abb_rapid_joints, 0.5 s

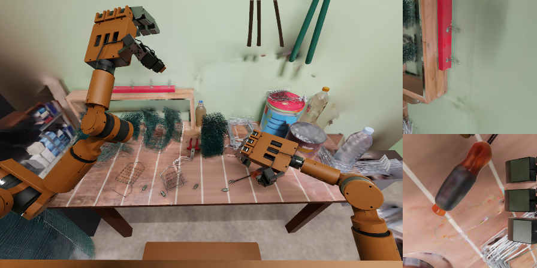R joints 107 -71 -94 -113 -111 -57 123, 469 -228 55, 2 -29 -96, -100 1 -3, 57, tips -135 -50 133, -157 -113 132, -135 -143 130, -112 -169 117. L joints -135 -74 -50 106 -126 42 -83, 662 168 438, 41 -38 -83, 79 60 12, 115, tips -130 41 142, -208 171 110, -183 201 106, -153 224 96. Torso joints 390. Base. Head 0 43. Camera 84 2 627, 73 0 -68, 0 -100 0
T_ROB_R: MoveAbsJ [107.3,-71.3,-93.6,-113.3,-110.5,-57.0,123.2], vmax, fine, tool0;
T_ROB_R: g_MoveTo 56.9;
T_ROB_R: Set_thumb [-134.8,-49.5,133.4];
T_ROB_R: Set_index [-156.9,-113.5,132.0];
T_ROB_R: Set_middle [-135.3,-143.2,129.5];
T_ROB_R: Set_ring [-111.9,-168.8,116.5];
T_ROB_L: MoveAbsJ [-134.9,-74.4,-49.9,106.2,-125.8,42.2,-83.3], vmax, fine, tool0;
T_ROB_L: g_MoveTo 114.8;
T_ROB_L: Set_thumb [-130.1,41.0,141.9];
T_ROB_L: Set_index [-207.9,170.8,110.5];
T_ROB_L: Set_middle [-183.0,200.8,106.5];
T_ROB_L: Set_ring [-153.1,224.4,96.0];
Set_torso [389.8];
Set_base [0.0,0.0,0.0];
Set_head [0.0,43.0];

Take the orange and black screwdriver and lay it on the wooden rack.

T_ROB_R: MoveAbsJ [104.9,-71.9,-91.6,-114.0,-109.5,-55.8,120.6], vmax, fine, tool0;
T_ROB_R: g_MoveTo 55.7;
T_ROB_R: Set_thumb [-134.9,-50.0,133.0];
T_ROB_R: Set_index [-156.7,-113.4,132.0];
T_ROB_R: Set_ring [-111.9,-168.7,116.5];
T_ROB_L: g_MoveTo 114.0;
T_ROB_L: Set_thumb [-129.6,41.2,141.9];
T_ROB_L: Set_index [-207.4,170.5,110.8];
T_ROB_L: Set_middle [-183.3,201.0,105.9];
T_ROB_L: Set_ring [-153.1,224.5,96.1];
